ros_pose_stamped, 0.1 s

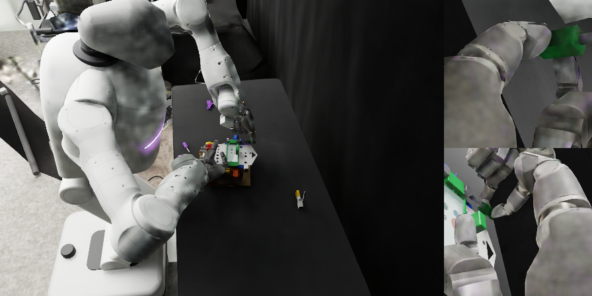R 336 -27 200, 19 98 -1, -29 7 95, 48, tips -51 -67 200, -49 -126 200, -24 -78 97, -5 -82 91, 16 -87 80. L 490 64 128, 23 -62 -75, 6 78 -62, 10, tips -41 85 192, -41 103 192, -25 77 99, -5 79 94, 14 83 85. Camera 259 -829 1058, 8 68 -73, 99 -12 0
right_pose: {position: {x: 0.3364, y: -0.0271, z: 0.1998}, orientation: {x: -0.040, y: 0.709, z: 0.682, w: 0.173}}
right_gripper: {position: 0.0485}
right_thumb: {thumb_x: -0.0513, thumb_y: -0.0671, thumb_z: 0.1996}
right_index: {index_x: -0.0485, index_y: -0.1257, index_z: 0.2005}
right_middle: {middle_x: -0.0243, middle_y: -0.0778, middle_z: 0.0966}
right_ring: {ring_x: -0.0045, ring_y: -0.0817, ring_z: 0.0914}
right_little: {little_x: 0.0162, little_y: -0.0873, little_z: 0.0805}
left_pose: {position: {x: 0.4896, y: 0.0642, z: 0.1280}, orientation: {x: -0.013, y: 0.936, z: -0.331, w: 0.120}}
left_gripper: {position: 0.0099}
left_thumb: {thumb_x: -0.0408, thumb_y: 0.0851, thumb_z: 0.1920}
left_index: {index_x: -0.0413, index_y: 0.1030, index_z: 0.1925}
left_middle: {middle_x: -0.0253, middle_y: 0.0768, middle_z: 0.0994}
left_ring: {ring_x: -0.0053, ring_y: 0.0792, ring_z: 0.0940}
left_little: {little_x: 0.0137, little_y: 0.0828, little_z: 0.0846}

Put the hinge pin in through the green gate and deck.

right_pose: {position: {x: 0.3364, y: -0.0272, z: 0.1995}, orientation: {x: -0.040, y: 0.709, z: 0.682, w: 0.173}}
right_gripper: {position: 0.0495}
right_thumb: {thumb_x: -0.0512, thumb_y: -0.0674, thumb_z: 0.1996}
right_index: {index_x: -0.0483, index_y: -0.1250, index_z: 0.2004}
right_little: {little_x: 0.0162, little_y: -0.0874, little_z: 0.0804}
left_pose: {position: {x: 0.4867, y: 0.0648, z: 0.1280}, orientation: {x: -0.012, y: 0.936, z: -0.332, w: 0.121}}
left_gripper: {position: 0.0000}
left_thumb: {thumb_x: -0.0409, thumb_y: 0.0850, thumb_z: 0.1921}
left_index: {index_x: -0.0413, index_y: 0.1029, index_z: 0.1924}
